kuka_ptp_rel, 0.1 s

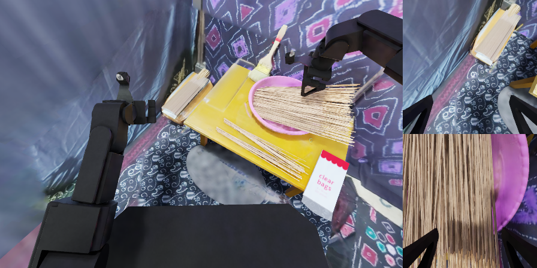R joints -66 33 70 -37 -41 63 56, 672 -345 354, 6 -1 -100, 94 -35 6, 80. L joints 9 -11 -7 100 9 8 -65, 579 225 342, 66 0 -75, -1 -100 0, 99. Torso joints 300. Base. Camera 218 26 805, 50 -1 -86, -2 -100 0

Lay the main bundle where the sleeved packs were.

R: PTP_REL {A1 0.00, A2 -0.60, A3 0.39, A4 1.24, A5 1.11, A6 0.02, A7 -1.48}
R: GRIP(81.1)
L: GRIP(100.0)
